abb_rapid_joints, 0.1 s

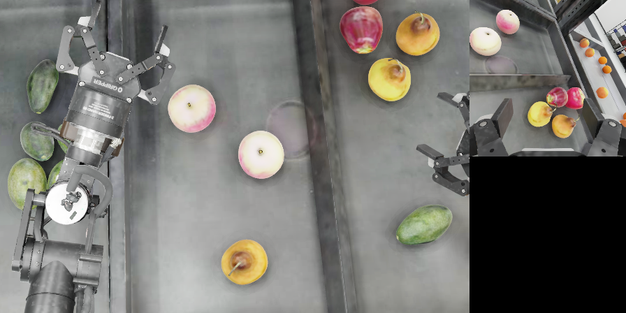R joints 20 -25 65 57 -10 29 -31, 473 -225 238, 63 63 -46, 72 -25 64, 82. L joints -22 -2 -85 -55 -2 -31 11, 566 201 395, 92 -31 24, 25 93 27, 87. Camera 110 63 1274, 28 0 -96, 1 -100 0
T_ROB_R: MoveAbsJ [20.4,-25.4,65.1,57.2,-9.7,28.7,-30.8], vmax, fine, tool0;
T_ROB_R: g_MoveTo 82.0;
T_ROB_L: MoveAbsJ [-22.4,-2.1,-84.7,-54.9,-2.0,-31.0,10.7], vmax, fine, tool0;
T_ROB_L: g_MoveTo 87.4;

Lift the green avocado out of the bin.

T_ROB_R: MoveAbsJ [20.0,-27.6,63.6,58.2,-11.2,28.8,-33.2], vmax, fine, tool0;
